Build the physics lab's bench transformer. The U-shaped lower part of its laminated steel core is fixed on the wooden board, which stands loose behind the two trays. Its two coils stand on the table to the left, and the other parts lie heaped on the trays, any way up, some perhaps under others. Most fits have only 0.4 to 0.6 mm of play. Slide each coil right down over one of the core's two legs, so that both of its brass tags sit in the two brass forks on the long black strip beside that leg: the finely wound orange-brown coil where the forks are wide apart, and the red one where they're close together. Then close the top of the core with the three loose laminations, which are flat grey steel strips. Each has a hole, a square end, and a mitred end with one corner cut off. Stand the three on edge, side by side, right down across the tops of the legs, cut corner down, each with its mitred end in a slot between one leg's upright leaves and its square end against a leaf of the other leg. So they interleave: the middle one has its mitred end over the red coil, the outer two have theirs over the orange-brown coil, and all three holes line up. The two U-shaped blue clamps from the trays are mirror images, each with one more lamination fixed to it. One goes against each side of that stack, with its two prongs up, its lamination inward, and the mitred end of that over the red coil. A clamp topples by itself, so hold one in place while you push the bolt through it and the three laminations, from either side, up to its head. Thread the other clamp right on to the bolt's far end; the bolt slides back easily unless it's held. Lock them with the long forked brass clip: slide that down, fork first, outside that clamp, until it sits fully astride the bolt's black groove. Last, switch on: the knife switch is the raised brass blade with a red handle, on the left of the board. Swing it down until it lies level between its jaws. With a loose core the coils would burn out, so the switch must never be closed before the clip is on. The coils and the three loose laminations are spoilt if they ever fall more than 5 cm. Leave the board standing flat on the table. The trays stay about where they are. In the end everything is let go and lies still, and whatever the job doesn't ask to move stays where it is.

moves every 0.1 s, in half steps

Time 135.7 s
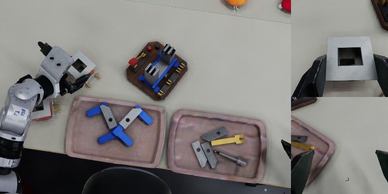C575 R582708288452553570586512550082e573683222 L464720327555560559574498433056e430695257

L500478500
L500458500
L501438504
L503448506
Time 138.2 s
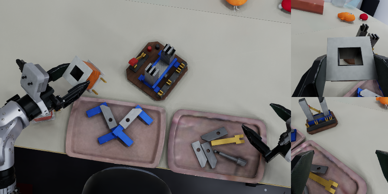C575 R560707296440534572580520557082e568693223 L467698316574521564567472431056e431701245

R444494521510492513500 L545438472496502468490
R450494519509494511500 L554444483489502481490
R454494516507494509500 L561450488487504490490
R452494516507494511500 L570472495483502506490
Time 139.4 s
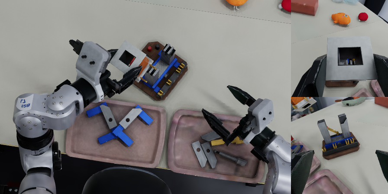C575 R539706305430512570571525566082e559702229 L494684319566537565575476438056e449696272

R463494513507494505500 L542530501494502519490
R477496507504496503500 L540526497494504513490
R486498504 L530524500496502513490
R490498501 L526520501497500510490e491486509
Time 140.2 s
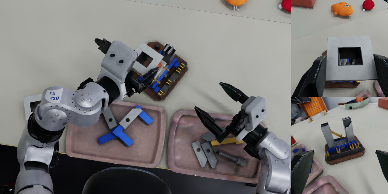C575 R535705307429508569569526568082e557703230 L502690320560547565578485439056e448692275

R496496501 L514512500499500506490
L510510497
L506508497
L508506497
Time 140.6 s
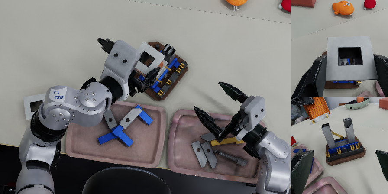C575 R534705307428508569569525568082e557703231 L503690321558548565579487440056e449692275

L507506495
L507508495
L504506498
L502504498
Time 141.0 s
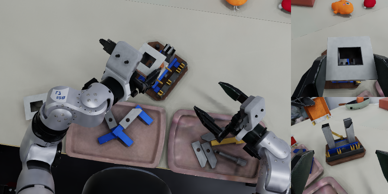C575 R534705307428508569569525568082e557703231 L503691320558549565578488439056e450692275

hold
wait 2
L500506500
L498508500
L498510500
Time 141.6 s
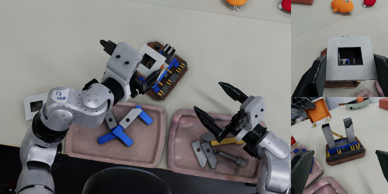C575 R534705307428508569569525568082e557703231 L503692320558550564578487439056e449693275

L498510498500500498490
L498508500
L498504500e483498496
L498502502e484496498
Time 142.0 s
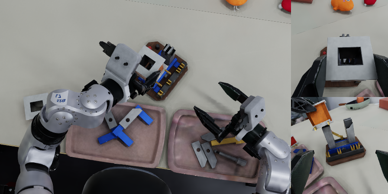C575 R534705307428508569568525568082e557703231 L503694320558550565579487440056e448694274

L500506500
L506502497
hold
hold
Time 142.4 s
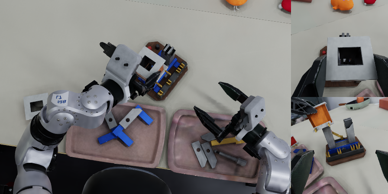C575 R534705307428508569568525568082e557703231 L503695320559550564578486439056e447693274

hold
L500498502
L504498501
L506498501
L508498501
L506498501
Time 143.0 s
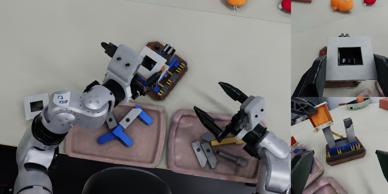C575 R534705307428508569568525568082e557703231 L504695320558549564578486439056e448693274

L508498501
L508500501
L506502499
L504502499
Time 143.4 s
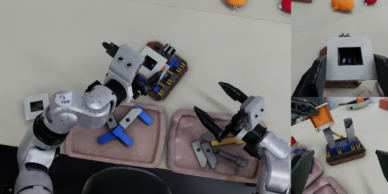C575 R534705307428508569568525568082e557703231 L504695320558550565579487440056e448693274

L504504499
L504504499500500502490
L504506499499500506490
L506506499498500512490
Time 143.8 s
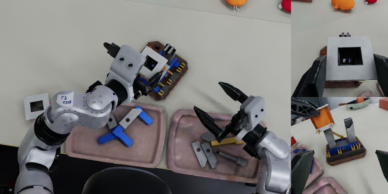C575 R534705307428508569568525568082e557703231 L505696321556551565579489440056e449693274

L506506499496500517490
L504508499496502517490
L504508499498502514490
L502506500497502510490
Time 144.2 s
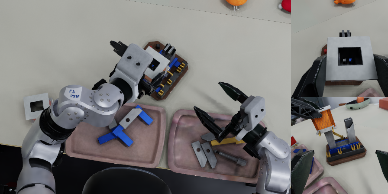C575 R534705307428508569568525568082e557703231 L505697321552556564580495440056e451691276

L502504498499500506490
hold
Le492494503
Le492494503
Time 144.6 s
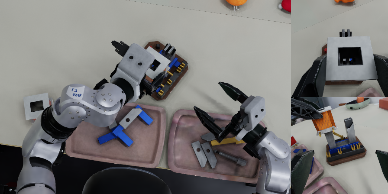C575 R534705307428508569568525568082e557703231 L506697321551557564580496440056e451691277

hold
hold
hold
hold
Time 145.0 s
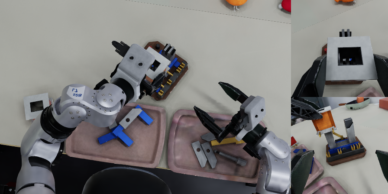C575 R534705307428508569568525568082e557703231 L506697321551557564580496440056e451690277

L500504500500500502490
L500506502499500504490
L502516502499500506490
L502524504499500506490
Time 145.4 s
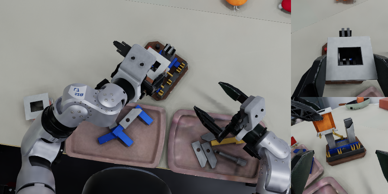C575 R534705307428508569568525568082e557703231 L506698321550559564580498439056e451690277

L502536502
L500542502
L500530502
L502526502
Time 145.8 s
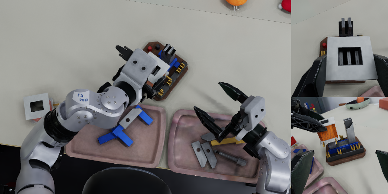C575 R534705307428508569568525568082e557703231 L506705321549560563580499439056e450693275

L500526502
L500526502
L500516502
L502512502
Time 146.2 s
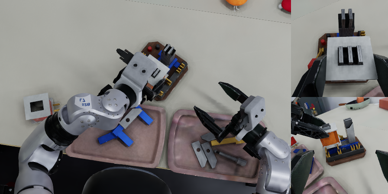C575 R534705307428508569568525568082e557703231 L506708320549560563580499439056e449694274

L500512502
L502512502
L502514502
L502514502
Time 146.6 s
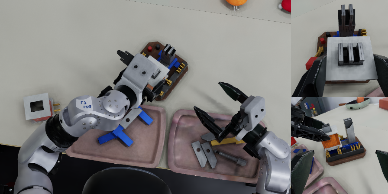C575 R534705307428508569568525568082e557703231 L506711321549560563580499439056e449695273

L500516502
L500510502
L500506502
L500506500
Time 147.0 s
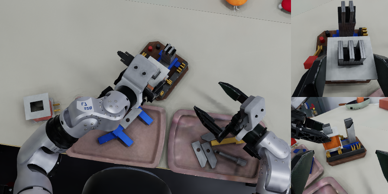C575 R534705307428508569568525568082e557703231 L506712321549559564579499439056e449695272

L500506500
L500506500
L500506500
L500506500
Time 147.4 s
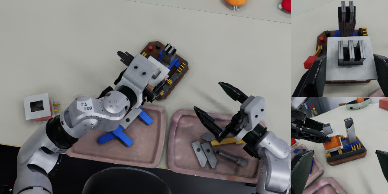C575 R534705307428508569568525568082e557703231 L506712321549559564580499439056e449695272

L498506500
L498506500
L498506500
L498506498
L498506498
L498506498
L498506498498500500514
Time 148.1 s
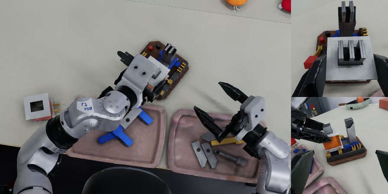C575 R534705307428508569568525568082e557703231 L506712321550559564580499439056e449695272

L498504498498500500512
L498506498498500502509
hold
hold
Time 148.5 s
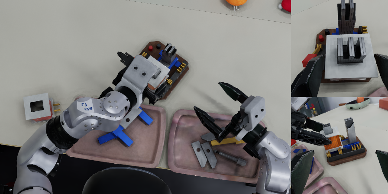C575 R534705307428508569568525568082e557703231 L506713320549560563579499439066e449695272

hold
L498488500
L498476496502500498500
L495454491507500493500
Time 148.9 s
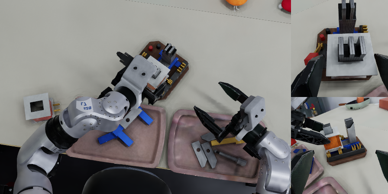C575 R534705307428508569568525568082e557703231 L506711320549560564580499439066e448695272

L490436487515500488500
L461446491511490489500
L435462496503480492500
L439476500499480494500
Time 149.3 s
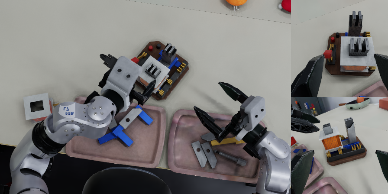C575 R534705307428508569568525568082e557703231 L500704319548554569583498444066e445696270

L438482504499482496500
L428490507498480498500
L416492509498478500500
L448492505498486498500
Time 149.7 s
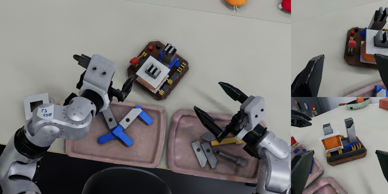C575 R534705307428508569568525568082e557703231 L486702320538555574590497456066e438695267

L446492505500488502506
L434494507499486504506
L416494509499482506500
L448492505500488502500
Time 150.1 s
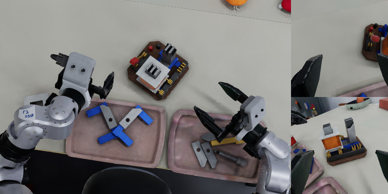C575 R534705307428508569568525568082e557703231 L474702321530557576593499464071e432693264

L446492505501490504500
L434494507501488508500
L416494507500486512500
L442496506501490508500
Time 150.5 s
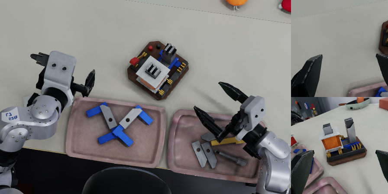C575 R534705307428508569568525568082e557703231 L464701322522559578595504470071e428691260

L440494506503488510506
L428494505504488512506
L416492505504486516500
L413490501506486517500
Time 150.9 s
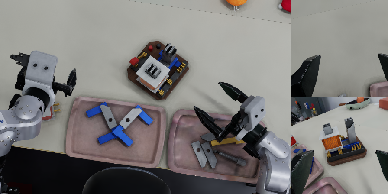C575 R534705307428508569568525568082e557703231 L452701322513560579596511476076e424688256

L413490497508484517500
L425488494510486515500
L443484493511488511500
L457484492511488507505
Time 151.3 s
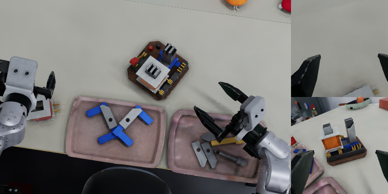C575 R534705307428508569568525568082e557703231 L441702320503558581597519483077e420687249

L462486489509488505505
L467490478508484501500
L470494468508480499500
L486500451507474491500
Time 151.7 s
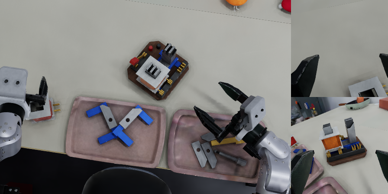C575 R534705307428508569568525568082e557703231 L436702315494555583598519494080e420689244

L497502446506470487500
L503500459503480490500e506514469
L508500465500484488500e501504476
L508504469500484488500
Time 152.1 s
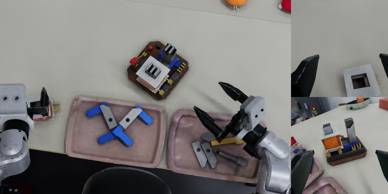C575 R534705307428508569568525568082e557703231 L437702308488554583599511507080e422693239

L512508468500484486500
L509506473498486488500
L508506481497492492500
L508508485497494494500
